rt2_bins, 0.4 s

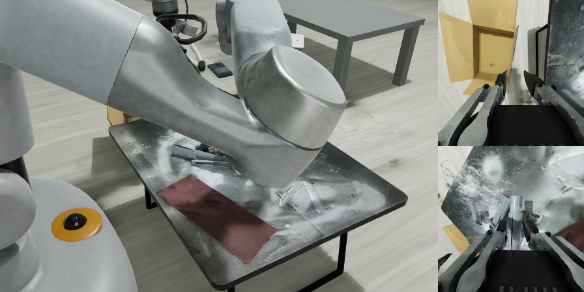R 511 -10 340, 20 17 -97, -60 -76 -26, 28. L 523 416 326, 7 2 -100, -17 -98 -3, 35. Camera 28 -651 823, 44 72 -54, 85 -52 0

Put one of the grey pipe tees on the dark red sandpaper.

0 93 96 124 133 120 115 230 128 128 128 128 128 128 157
